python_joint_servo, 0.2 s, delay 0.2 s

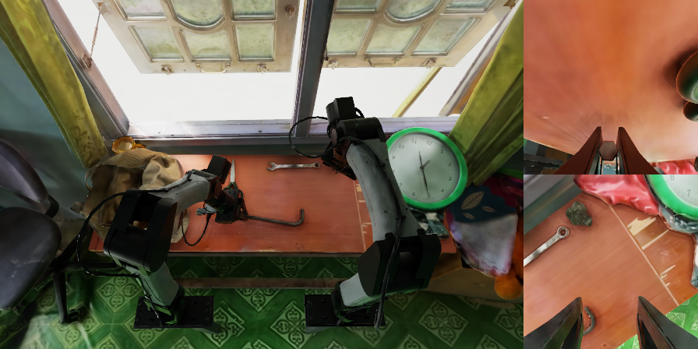R joints 7 89 89 -74 14 40, 328 -234 212, 29 -22 -93, -58 -81 1, 44. L joints -20 101 55 -36 29 -102, 269 47 20, -5 -50 -87, 99 -16 3, 14. Camera -96 -20 894, 51 1 -86, -1 -100 -2
right.servo_j([0.118, 1.553, 1.554, -1.294, 0.251, 0.697])
right.gripper.move(0.044)
left.servo_j([-0.345, 1.764, 0.959, -0.626, 0.511, -1.784])
left.gripper.move(0.014)

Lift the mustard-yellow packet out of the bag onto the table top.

left.servo_j([-0.357, 1.798, 0.957, -0.618, 0.529, -1.808])
left.gripper.move(0.026)
